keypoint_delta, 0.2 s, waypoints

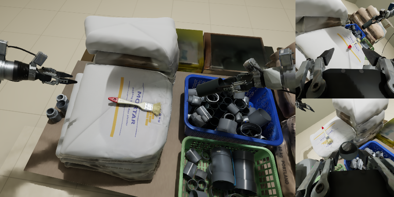R 298 580 437, -70 63 33, 58 23 79, 58. L -292 545 439, 80 54 25, 53 -46 -71, 86. Camera 1036, 0 84 54, 100 0 0

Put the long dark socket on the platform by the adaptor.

R478480483508482539460471471 L536483494503478488528477493
